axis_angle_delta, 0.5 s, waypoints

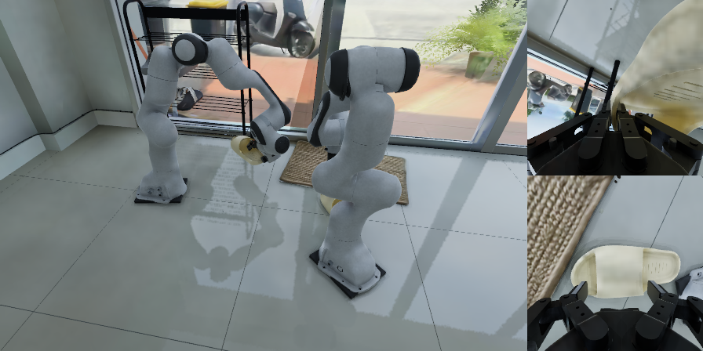R 285 -288 97, -20 -17 -97, -71 -65 26, 85. L 362 163 150, 54 72 -43, -84 48 -26, 6. Camera -754 -495 894, 71 38 -59, 48 -88 0

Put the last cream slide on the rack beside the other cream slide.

right position: -0.5 -0.5 -3.3; rotation: -0.58 -0.81 0.09 0.3; gripper: 8.5
left position: -1.1 3.5 15.5; rotation: 0.57 -0.32 -0.75 6.0; gripper: 0.0
